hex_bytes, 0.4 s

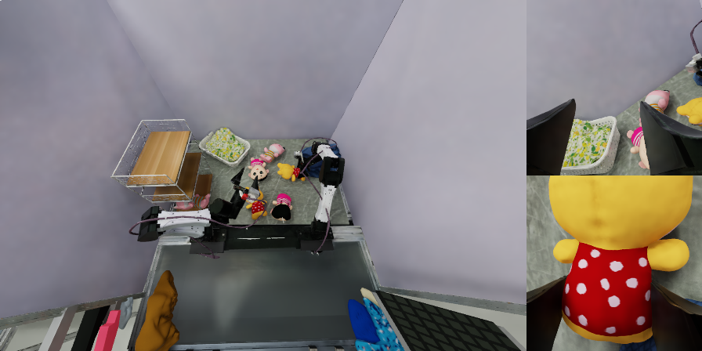R 252 918 580, -74 66 -12, 5 24 97, 77. L -53 598 366, 46 -34 82, 83 51 -25, 68. Camera 971, 1 86 52, 100 -1 0

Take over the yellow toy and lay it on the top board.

A486F982A82D88FB7996D5998B19659C45508A1724
